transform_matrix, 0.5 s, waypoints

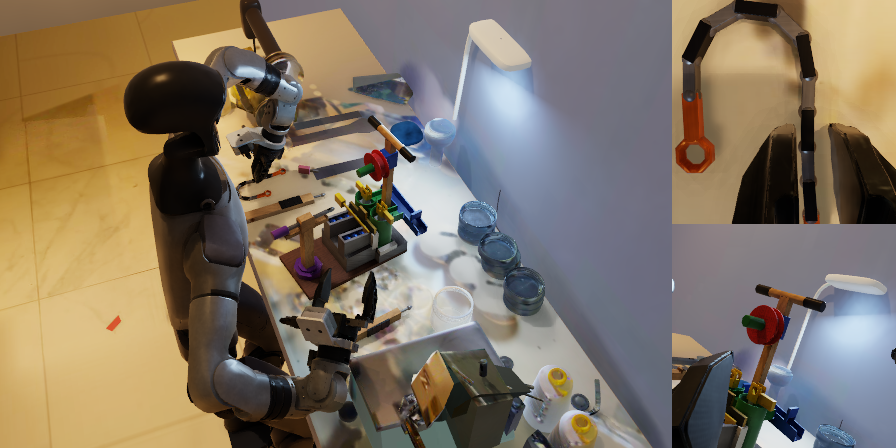R 182 -200 217, 49 78 40, 71 -62 34, 69. L 142 272 12, -39 -3 -92, -4 100 -1, 13. Camera -43 -771 1028, 22 63 -75, 94 -33 0
right matrix: -0.508 0.709 0.490 0.182 -0.117 -0.620 0.776 -0.200 0.854 0.337 0.398 0.217; gripper: 0.069
left matrix: -0.919 -0.039 -0.393 0.142 -0.030 0.999 -0.028 0.272 0.394 -0.014 -0.919 0.012; gripper: 0.013

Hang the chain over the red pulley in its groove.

right matrix: -0.518 0.707 0.482 0.182 -0.114 -0.615 0.780 -0.200 0.848 0.349 0.399 0.217; gripper: 0.070
left matrix: -0.916 -0.042 -0.398 0.140 -0.036 0.999 -0.025 0.272 0.398 -0.008 -0.917 0.014
